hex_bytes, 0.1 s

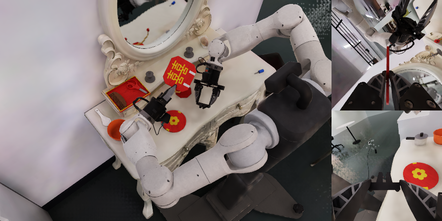R 177 1087 711, -26 56 -78, -84 27 48, 59. L 29 941 695, 66 -26 71, -27 80 54, 5. Camera 1357, 0 85 52, 100 0 0

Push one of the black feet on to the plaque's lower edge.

85F7D97EC7C989F8ADC6E800800800800800800FFF
